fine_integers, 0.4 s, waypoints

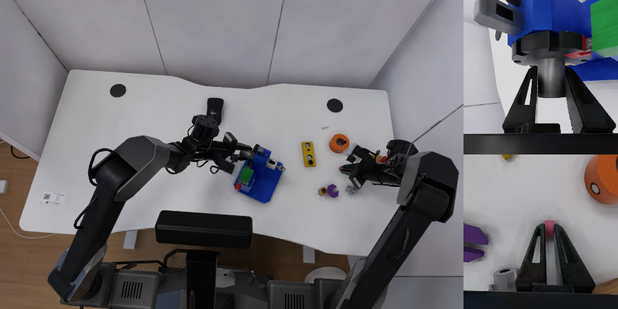R 401 -386 16, 33 48 -81, 82 -57 0, 9. L 395 -59 93, 22 -85 -49, -65 24 -72, 26. Camera 40 -35 947, 37 2 -93, 9 -100 1
40066,-38633,1568,-24327,-12779,-7784,907,39489,-5896,9271,10685,-23321,14835,2606

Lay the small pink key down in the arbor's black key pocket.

37821,-26394,9737,-23656,-13918,-5439,0,39495,-5905,9259,10696,-23329,14843,1370
